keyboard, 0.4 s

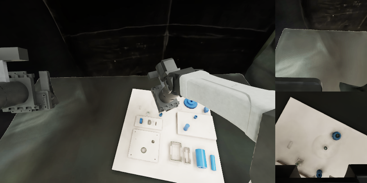R 102 500 292, -12 93 35, 95 0 31, 29. L -297 331 227, -6 69 72, 100 2 6, 74. Camera 546, -2 78 63, 100 2 0

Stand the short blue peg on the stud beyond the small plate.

R> f2 s10 x1
